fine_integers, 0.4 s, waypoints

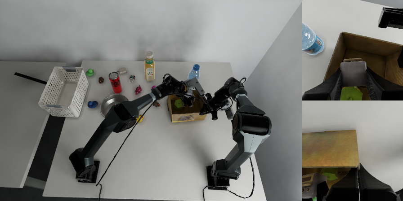R 287 -244 92, -7 42 -90, -99 -12 3, 3. L 370 -182 104, 26 -52 -81, -92 -40 -4, 40. Camera -167 -8 939, 52 3 -85, 5 -100 -1
28727,-24437,9199,-21040,18812,5009,348,37041,-18206,10410,22763,-15126,7645,4013

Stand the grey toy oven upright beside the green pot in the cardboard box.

28516,-24376,9274,-21058,18798,5177,0,36943,-18820,7863,22330,-15804,7001,0
